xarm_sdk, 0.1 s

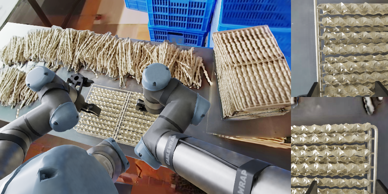R 329 100 41, 0 7 -100, -6 -100 -7, 88. L 292 382 41, 7 -7 -100, -6 -100 7, 88. Camera 73 0 757, 41 20 -89, 22 -97 -11
right.set_servo_cartesian([328.6, 99.7, 41.3, -175.9, 0.0, -3.4])
right.set_gripper_position(850)
left.set_servo_cartesian([292.2, 381.7, 40.7, 176.1, -4.1, -3.1])
left.set_gripper_position(850)

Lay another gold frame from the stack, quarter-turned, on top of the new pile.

right.set_servo_cartesian([327.7, 102.8, 27.3, -175.5, 0.1, -3.1])
right.set_gripper_position(844)
left.set_servo_cartesian([289.8, 379.4, 25.2, 175.6, -4.1, -3.0])
